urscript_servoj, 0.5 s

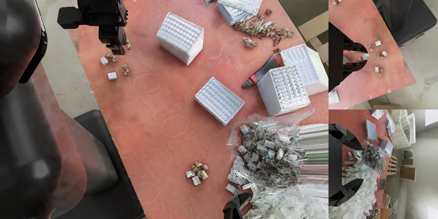R joints 30 -8 -22 -130 1 39 36, 367 -339 188, 79 21 -57, 25 -97 0, 94. L joints -26 62 -58 -118 -80 -61 -50, 239 244 88, 9 -2 -100, 49 87 3, 23. Camera 167 -207 952, 12 24 -96, 90 -44 0
servoj([0.5307, -0.1341, -0.3850, -2.2619, 0.0187, 0.6761, 0.6315]) # right
rq_move(0) # right
servoj([-0.4572, 1.0828, -1.0130, -2.0568, -1.3887, -1.0662, -0.8795]) # left
rq_move(192) # left

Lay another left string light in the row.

servoj([-0.4090, 0.9016, -1.1593, -2.1346, -1.6227, -1.1023, -0.8802]) # left
rq_move(210) # left
